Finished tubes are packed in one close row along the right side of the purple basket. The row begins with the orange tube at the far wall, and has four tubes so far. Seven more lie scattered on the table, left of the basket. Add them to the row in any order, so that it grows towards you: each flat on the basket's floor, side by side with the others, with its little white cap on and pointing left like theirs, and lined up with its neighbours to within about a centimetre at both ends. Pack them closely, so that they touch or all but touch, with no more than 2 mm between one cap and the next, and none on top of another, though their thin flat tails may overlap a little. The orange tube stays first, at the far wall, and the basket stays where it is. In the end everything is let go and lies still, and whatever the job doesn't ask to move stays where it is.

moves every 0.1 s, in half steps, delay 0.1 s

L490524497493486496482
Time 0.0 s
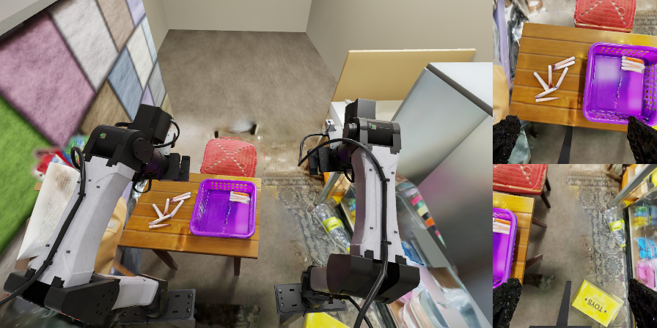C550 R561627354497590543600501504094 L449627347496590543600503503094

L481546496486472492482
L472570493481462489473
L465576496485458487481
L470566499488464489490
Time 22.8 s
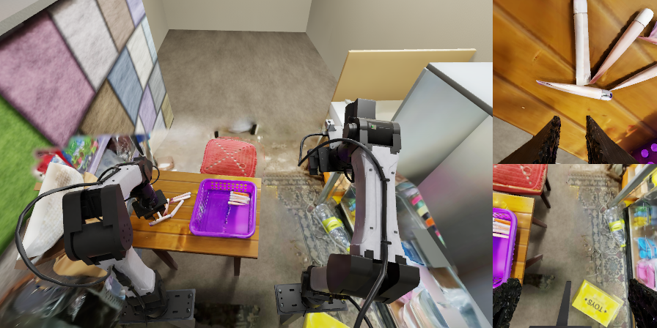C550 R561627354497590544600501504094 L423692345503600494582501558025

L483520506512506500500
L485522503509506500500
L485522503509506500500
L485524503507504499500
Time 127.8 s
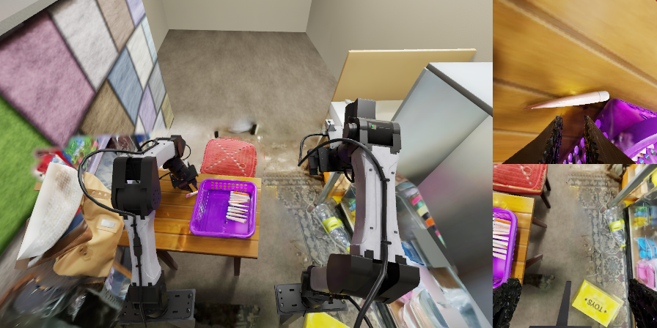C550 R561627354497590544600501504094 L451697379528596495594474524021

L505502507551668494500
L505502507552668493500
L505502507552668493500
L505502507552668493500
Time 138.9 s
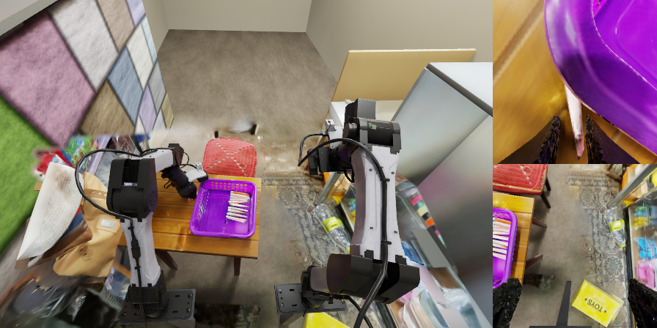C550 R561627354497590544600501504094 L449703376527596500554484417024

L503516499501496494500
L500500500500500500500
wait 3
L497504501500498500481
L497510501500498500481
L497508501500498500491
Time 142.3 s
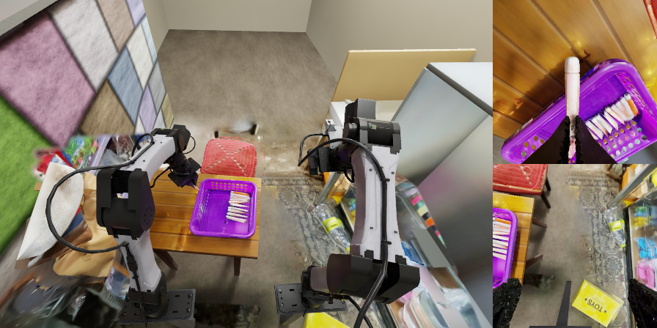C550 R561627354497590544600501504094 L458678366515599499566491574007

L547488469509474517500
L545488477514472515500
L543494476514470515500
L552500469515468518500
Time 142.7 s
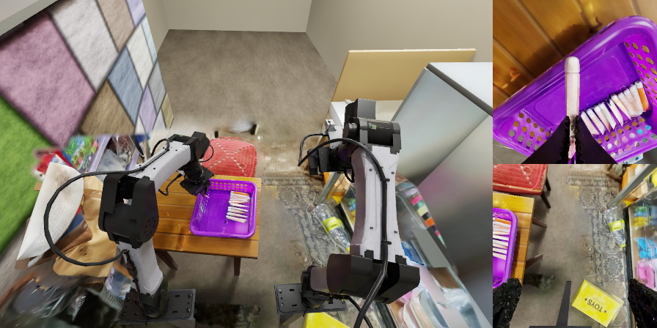C550 R561627354497590544600501504094 L466678360509600499561496579007

L544496479515474513500
L543502481515472513500
L543506481517470514500
L549512475516468516500
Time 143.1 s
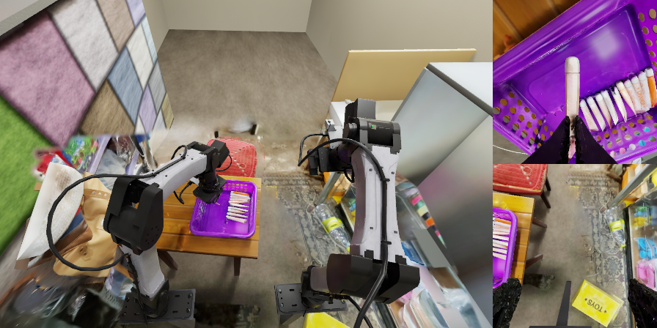C550 R561627354497590544600501504094 L478680354500600500554500584007

L541510480515474513500
L538522482515472513500
L533538482512468516500
L537548479511470518500
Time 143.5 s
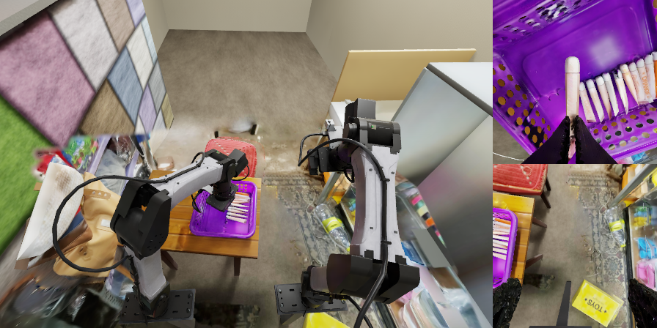C550 R561627354497590544600501504094 L485682350495600503547499588007

L534550480509474517500
L519550490508474514500
L504544500509476512500
L498544503509478512500
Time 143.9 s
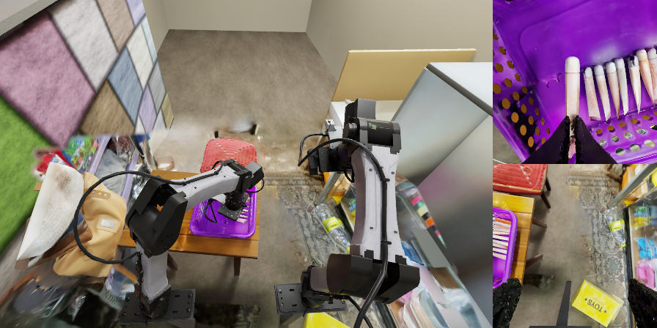C550 R561627354497590544600501504094 L491688346489599503539502592007

L499542502509484512500
L500538500508486511500
L497534501508488511500
L495530502507490508500
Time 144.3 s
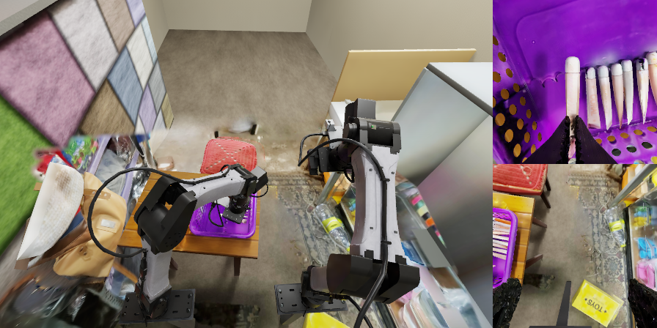C550 R561627354497590544600501504094 L493693345485599503533503594007

L495528502507490508500
L496528500507490508500
L496526500507492508500
L493522501507494508500
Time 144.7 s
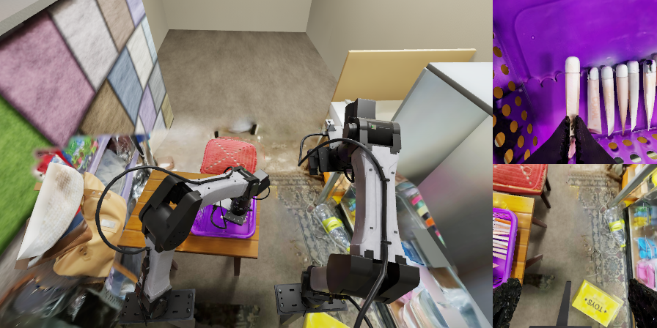C550 R561627354497590544600501504094 L494695345483599502530503595007

L492516502506496506500
L489514503506496506500
L490514501506498506500
L490514501506498506500
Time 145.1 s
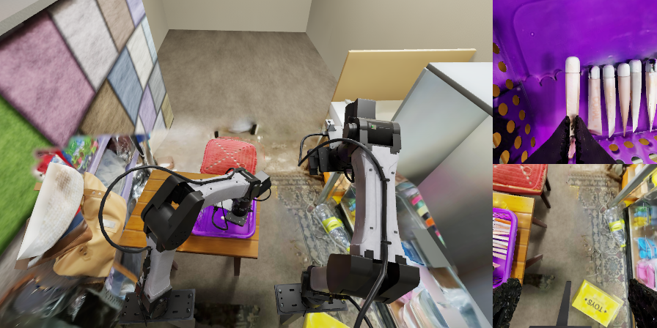C550 R561627354497590544600501504094 L494695345483599503529502596007

L490514501505498507500
L488514500505498507500
L488514500505498507500
L488514500503498506500
L488514500503498506500
L488514500503498506500
L488512500503498506500
L488512500504498505500
L488512500504498505500
L491510500504498505500
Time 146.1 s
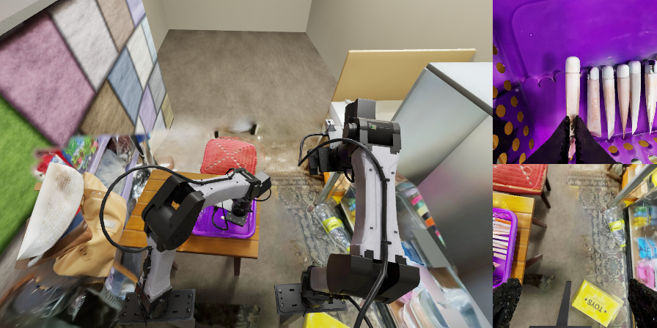C550 R561627354497590544600501504094 L493696345482598503529502596007

L493508501504498505500
L493508501
L493508501
L493508501
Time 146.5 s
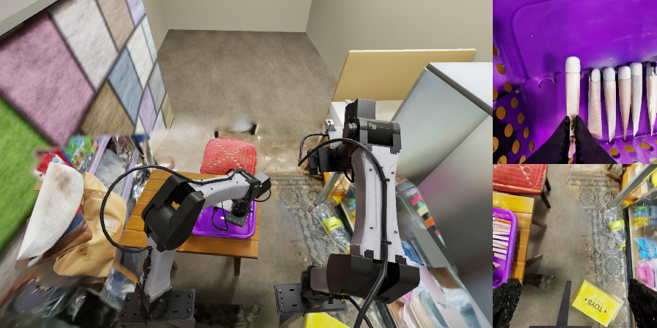C550 R561627354497590544600501504094 L493696345482598504529502596007

L493508501
L494508499
L496506500
hold
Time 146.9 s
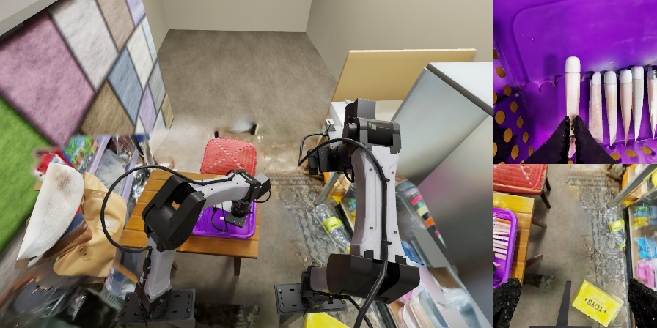C550 R561627354497590544600501504094 L492697345481598505528501596007

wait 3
L504504497
L508508498500502500500
L513512498
L516512500500504500500
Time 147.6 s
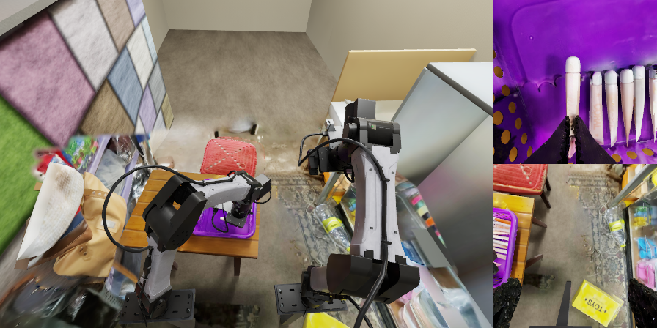C550 R561627354497590544600501504094 L493698345480598505529501596007

L516512500
L517510503
L518504505
L515506506
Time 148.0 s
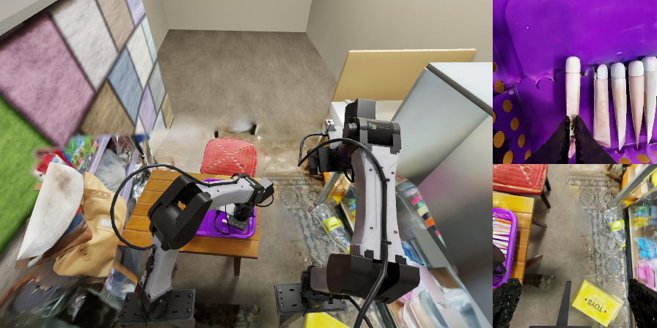C550 R561627354497590544600501504094 L495701344479598504530503595007

L511506509
L511508509
L509512508
L506508506
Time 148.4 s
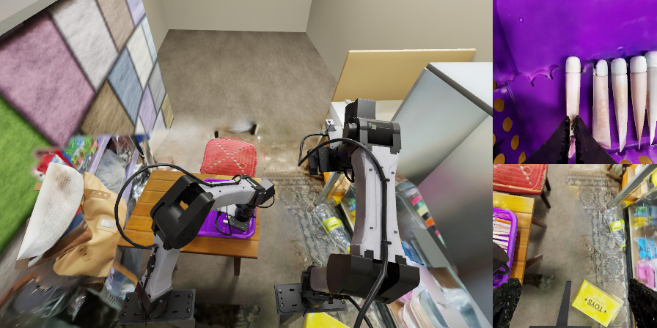C550 R561627354497590544600501504094 L495702344479598505530502595007

L508506507
L509504512
L511504518
L515502522
L517500528
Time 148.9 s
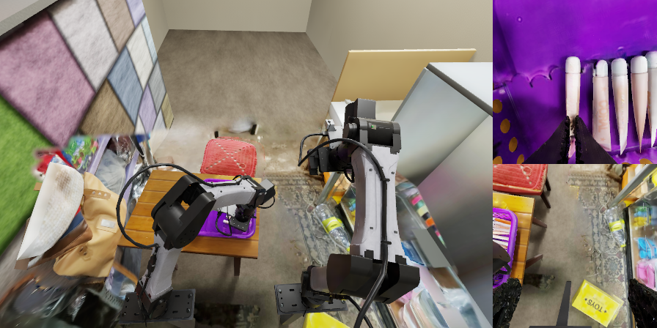C550 R561627354497590544600501504094 L495703344478598505530502595007

L500500500500500500500
L500500500
hold
hold
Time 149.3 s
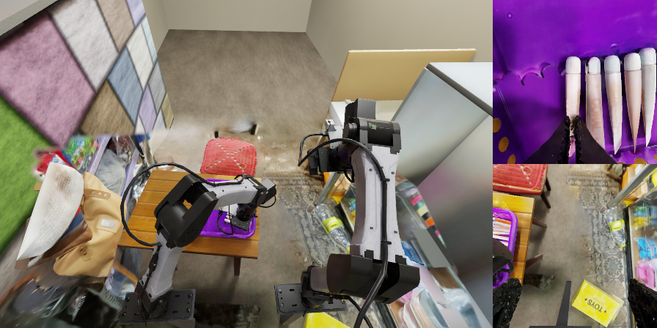C550 R561627354497590544600501504094 L496703346479598506530501595007

L496494503499498497500
L497490505
L499486506498498495500
L501488510
L506490515
L507492520
L510492526
L511494529
L510494524
L506494515
L505494512
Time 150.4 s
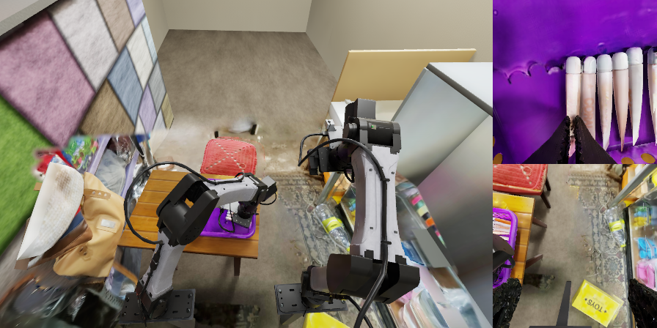C550 R561627354497590544600501504094 L497703348479598506529500596006

L502496508
L502500505
L500502504
L499506502
L501506503
L501506503
L499506502
L501506503
L501506503
L501506503
L501506503
L501506503
L501506503
L499506502
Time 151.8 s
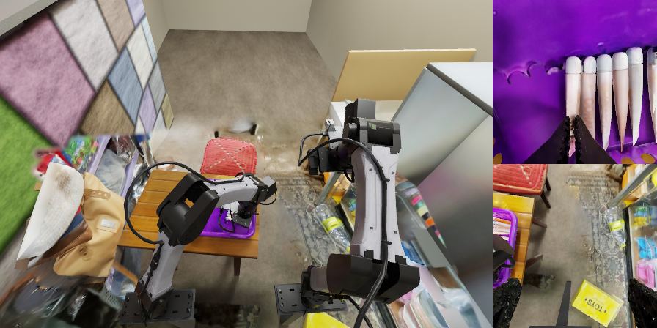C550 R561627354497590544600501504094 L497703348479598506530501596006

L501504503497500496506
L501504503499500497506
L501504503
hold
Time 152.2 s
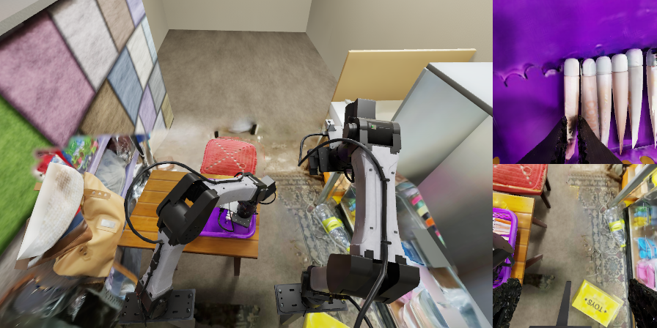C550 R561627354497590544600501504094 L497704349480598506530500596011

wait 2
L502498497
L501494498
L501482498
L501470498
L502450497
L501430498
L490426494498498499500
L479428493498494499500
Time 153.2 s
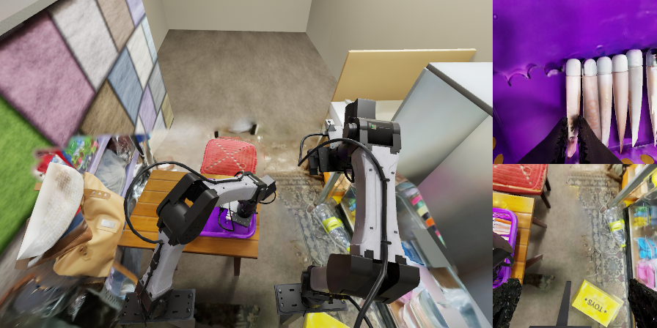C550 R561627354497590544600501504094 L497702348479598505530502595011

L456442484499490497500
L446452481501488498500
L442464477501490498500
L464468487505492496500
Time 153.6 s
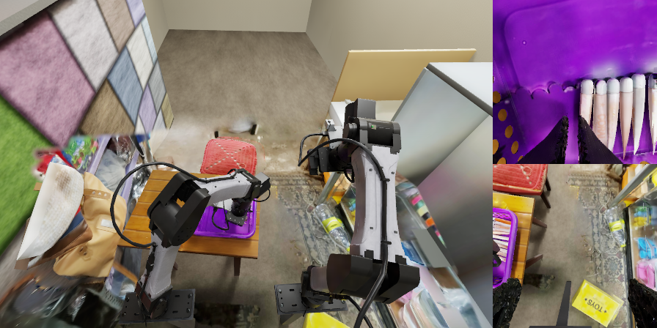C550 R561627354497590544600501504094 L489699346478598501525504597011

L486482497506496494500
L502488505508498493500
L508492507508498493500
L508488507507498495500
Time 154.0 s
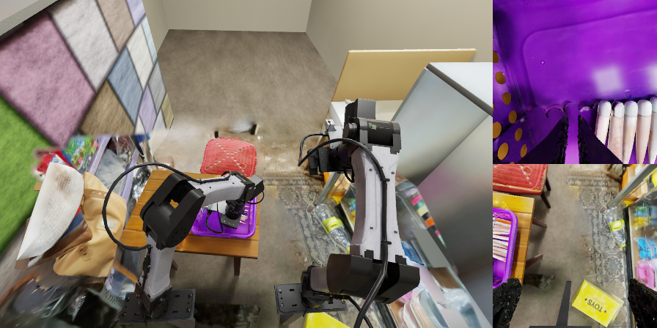C550 R561627354497590544600501504094 L487701345478598501524504597011

L506488506506498494500
L504492505505498496500
L503498502
L503500502
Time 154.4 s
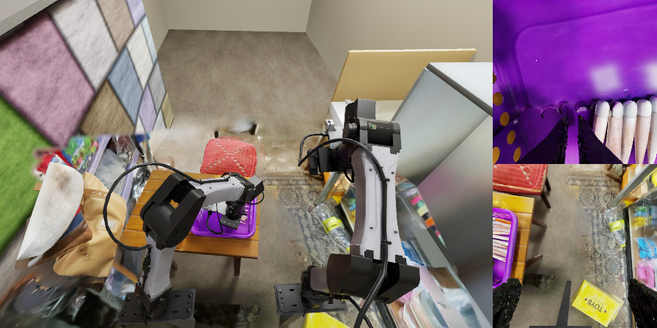C550 R561627354497590544600501504094 L487702345479598503524502597011

L502502501
hold
hold
L500494500
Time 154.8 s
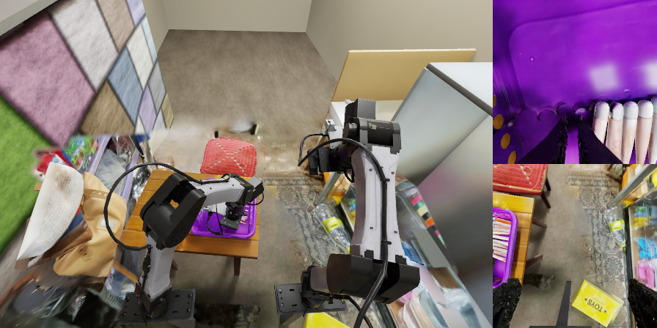C550 R561627354497590544600501504094 L488703345480598504524501597011

L498494499
L498494499
L498494499
L498494499
L498494499
L498494499
L498494499
L498494499
L498494499
L498494499
L498494499
L498494499
L499494497
L499494497
L501494498
L501494498
L500494500
L500496500
L500496500
L500496500
L501496498
L500496500
L500494500500502500529
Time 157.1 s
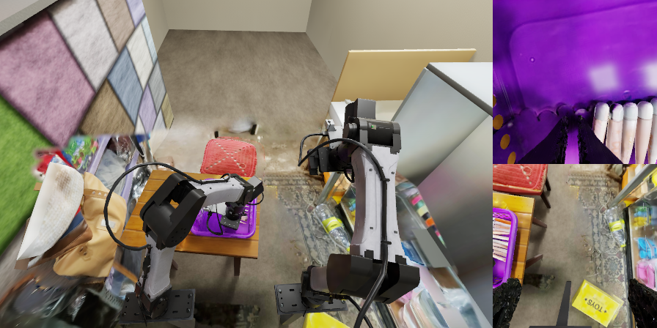C550 R561627354497590544600501504094 L487703345480598503523501597018

L500494500500502500529
L500494500500502500515
L502496501
L502494501
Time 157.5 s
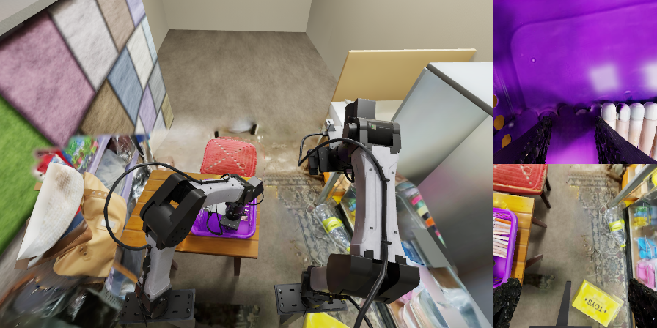C550 R561627354497590544600501504094 L487703345480598503523502597040

L502496501
L502496501
L502496501
L502494501
L502496501
L502496501
L502496501
L502496501
L502496501
L502496501
L502496501
L502496501
L502496501
L502496501
L502496501
L503496502
L503496502
L503496502
L503496502
L503496502
L503496502
L503498502
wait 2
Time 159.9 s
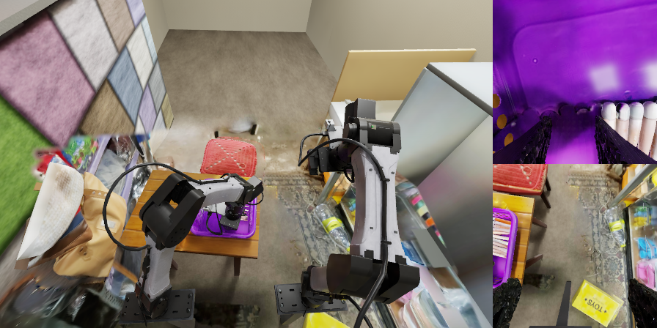C550 R561627354497590544600501504094 L487702345480598503523502597040

hold
L502486501501500498494
L500472500501500498494
L500436500
L502406501
L507410513500500500525
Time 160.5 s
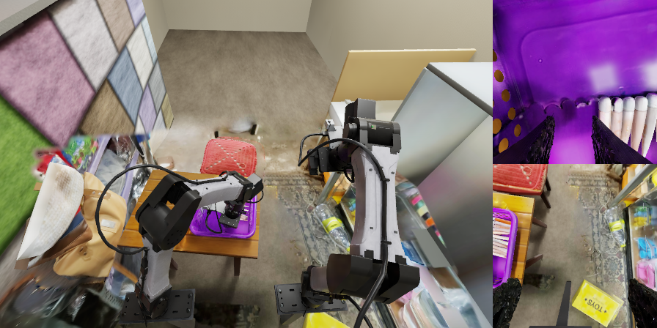C550 R561627354497590544600501504094 L488695346481598505523500597035

L506430517496500503525
L510454531493500505533
L512468544491500508521
L508490543488498509525
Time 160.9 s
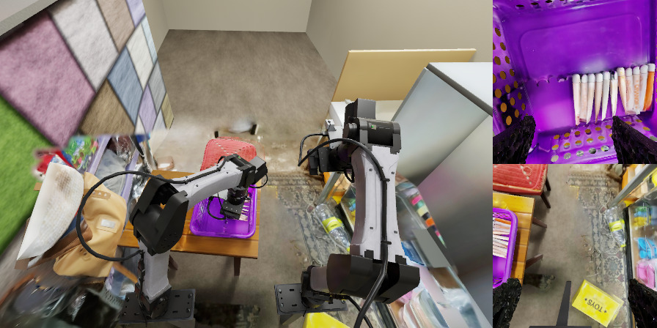C550 R561627354497590544600501504094 L493679353485598510524494597078

L500512528487498511515
L493522512486500513508
L496522511488500509500
L498522515491500508500
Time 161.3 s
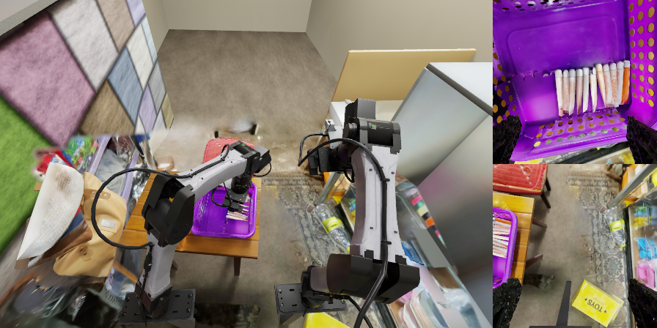C550 R561627354497590544600501504094 L494676358484598508524496597093

L498524515491498508500
L498526515491498508500
L498526515492498507500
L496528511492498507500
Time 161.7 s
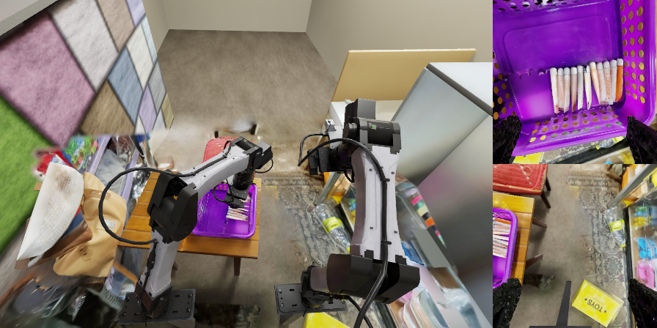C550 R561627354497590544600501504094 L495675360483598507524497597093

L495530509492498507500
L494532506492498507500
L494534506492498507500
L495534504492498507500
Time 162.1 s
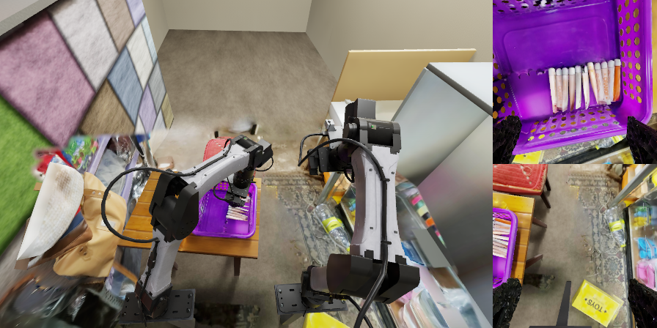C550 R561627354497590544600501504094 L495675360483598507524497597093

L496534507493498505500
L496534507493498505500
L496534507493498505500
L497534505493498505500
L497534505493498505500
L497534505493498505500
L497534505493498505500
L497534505493498505500
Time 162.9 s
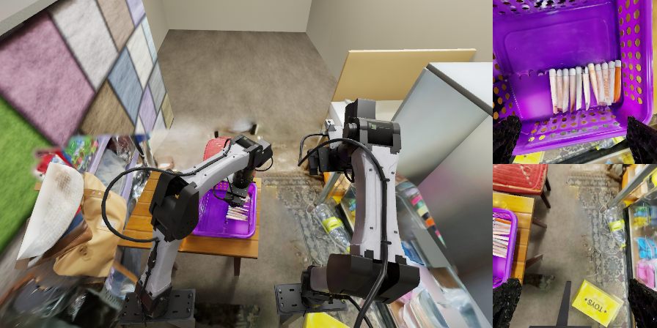C550 R561627354497590544600501504094 L495676360482598506524499597093

L498528503494498506500
L501516503
L501504503
hold
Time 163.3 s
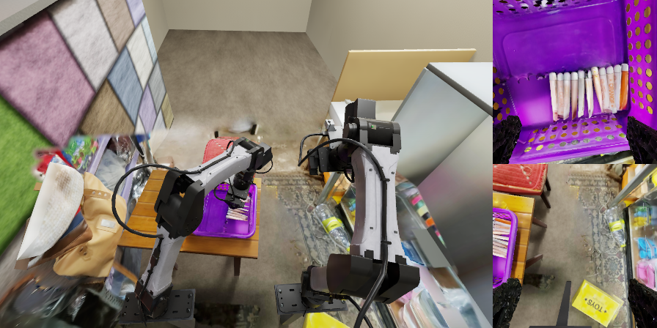C550 R561627354497590544600501504094 L494679360480598503523501597093

hold
hold
hold
hold
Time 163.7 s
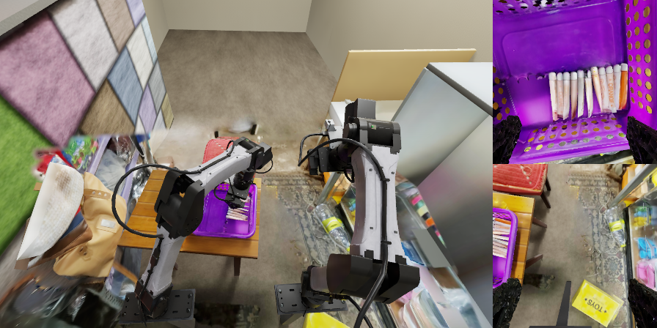C550 R561627354497590544600501504094 L494679360480598503523501597093

hold
hold
hold
hold
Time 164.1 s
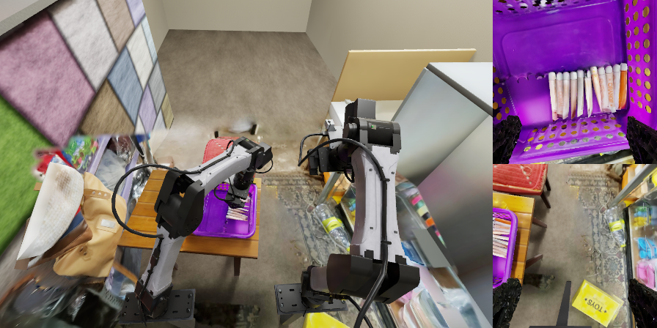C550 R561627354497590544600501504094 L494679361480598503523501597093

hold
hold
hold
hold
